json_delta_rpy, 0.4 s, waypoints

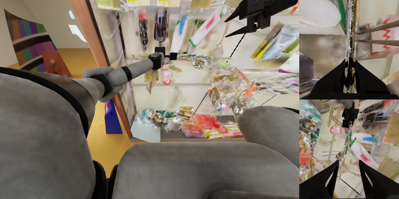R 501 -257 253, 74 35 -57, 52 25 82, 52. L 726 -26 72, 92 -23 -32, -32 2 -95, 20. Base. Camera 65 61 289, 70 0 -71, -1 -100 0

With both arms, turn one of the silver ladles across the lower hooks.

{"right": {"position": {"x": 0.0, "y": 0.0, "z": -0.1}}, "left": {"position": {"x": -9.2, "y": -7.1, "z": 4.8}, "rotation": {"roll": -3.7, "pitch": 0.3, "yaw": 3.1}, "grip": 0.00}}
